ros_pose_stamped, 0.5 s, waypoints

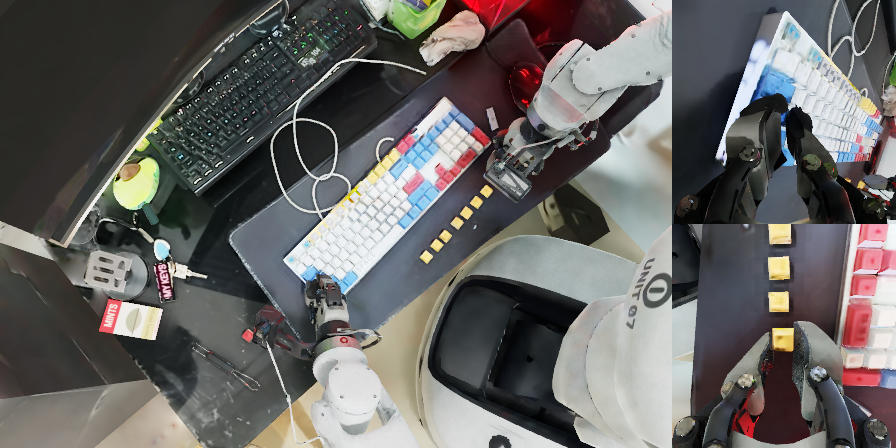R 233 -231 45, 15 41 -90, 95 -31 1, 14. L 444 62 41, 46 -65 -61, 8 -65 76, 0. Camera 379 167 1120, 7 -19 -98, -92 -39 0
right_pose: {position: {x: 0.2328, y: -0.2313, z: 0.0451}, orientation: {x: -0.788, y: -0.572, z: -0.185, w: 0.128}}
right_gripper: {position: 0.0144}
left_pose: {position: {x: 0.4440, y: 0.0622, z: 0.0409}, orientation: {x: 0.886, y: 0.134, z: 0.197, w: 0.397}}
left_gripper: {position: 0.0000}

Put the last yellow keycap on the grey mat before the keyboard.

right_pose: {position: {x: 0.2284, y: -0.2310, z: 0.0181}, orientation: {x: -0.789, y: -0.571, z: -0.182, w: 0.132}}
right_gripper: {position: 0.0000}
